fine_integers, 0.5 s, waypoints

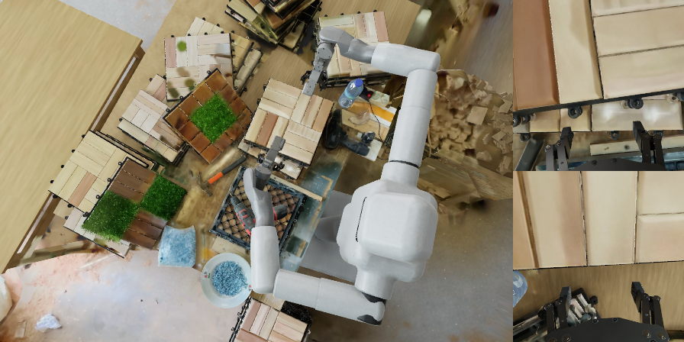R 311 -530 116, 1 17 -99, 100 -8 0, 72. L 384 -173 115, -8 -50 -86, -99 14 1, 72. Camera 364 106 1470, 5 -16 -99, -96 -29 0
31097,-52974,11594,-22213,-20430,-1882,7238,38367,-17314,11489,17698,-20400,4674,7214

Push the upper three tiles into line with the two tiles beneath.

29595,-51441,7575,-22525,-20122,-1941,7240,39545,-18680,7348,17780,-20441,4635,7240
